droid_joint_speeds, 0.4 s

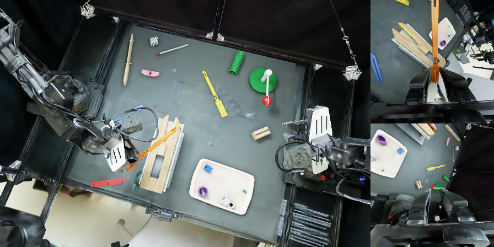R joints 34 -45 28 -32 89 -1, 0 -258 328, 31 51 -81, 77 37 52, 21. L joints -33 -14 24 23 52 -90, -159 117 229, -1 -56 -83, -69 -59 41, 23. Camera -204 -40 936, 24 7 -97, 26 -97 0

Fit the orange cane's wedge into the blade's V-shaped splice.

[0.05, 0.23, -0.23, -0.08, 0.11, -0.31, 0.68, 0.16, 0.10, -0.12, 0.18, -0.26, -0.04, 1.00]
